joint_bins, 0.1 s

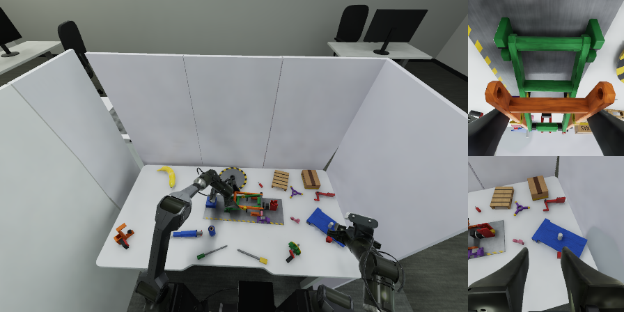R joints -18 37 -41 7 52 -9, 196 -353 278, 72 -15 -67, -21 -98 -2, 36. L joints -18 128 -95 -43 57 -83, 413 33 76, -3 -61 -79, 100 -3 -1, 89. Camera -95 19 944, 68 4 -73, 5 -100 0

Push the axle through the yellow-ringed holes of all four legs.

128 128 128 128 128 128 91 127 128 128 130 127 126 195
